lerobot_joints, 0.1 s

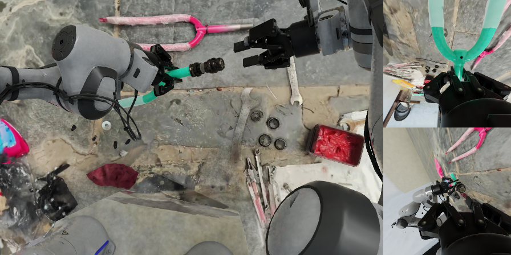R joints -35 41 17 -97 40 91 150, 545 -170 323, -24 88 -41, -27 -47 -84, 56. L joints 43 41 -49 -139 13 174 65, 501 -1 202, 11 -47 -88, 97 25 -1, 26. Camera 325 -149 993, 5 10 -99, 17 -98 -9
{"right_j1.pos": -34.7, "right_j2.pos": 41.3, "right_j3.pos": 16.6, "right_j4.pos": -97.2, "right_j5.pos": 39.5, "right_j6.pos": 91.3, "right_j7.pos": 150.3, "right_grip.pos": 63, "left_j1.pos": 43.4, "left_j2.pos": 41.0, "left_j3.pos": -49.0, "left_j4.pos": -139.2, "left_j5.pos": 13.0, "left_j6.pos": 173.8, "left_j7.pos": 65.1, "left_grip.pos": 30}

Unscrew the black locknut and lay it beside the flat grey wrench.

{"right_j1.pos": -32.9, "right_j2.pos": 41.3, "right_j3.pos": 15.6, "right_j4.pos": -98.7, "right_j5.pos": 40.8, "right_j6.pos": 94.0, "right_j7.pos": 149.3, "right_grip.pos": 63, "left_j1.pos": 46.2, "left_j2.pos": 39.4, "left_j3.pos": -52.0, "left_j4.pos": -139.4, "left_j5.pos": 12.4, "left_j6.pos": 172.1, "left_j7.pos": 65.1, "left_grip.pos": 0}
